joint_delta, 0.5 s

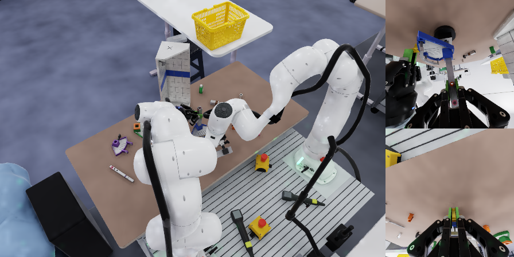R joints 16 8 43 -131 -28 137 -89, 316 31 50, 21 -4 -98, 17 99 0, 13. L joints -31 1 5 -131 -76 121 -53, 428 13 161, -11 -86 -50, 99 -14 1, 19. Camera -274 578 1171, 50 -38 -78, -60 -80 0

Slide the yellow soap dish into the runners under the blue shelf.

R493511491513493499486487 L500500500500500500500481
